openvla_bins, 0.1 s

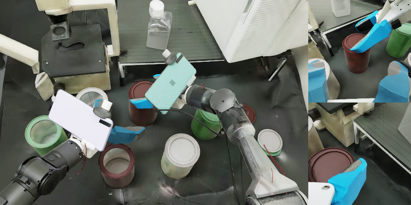R -27 -38 892, -67 -15 73, 59 -70 40, 93. L -96 46 793, 45 -35 82, 82 52 -22, 94. Camera 923, 7 -48 -88

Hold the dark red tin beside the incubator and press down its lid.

129 127 126 128 128 128 255 131 125 135 128 128 128 255
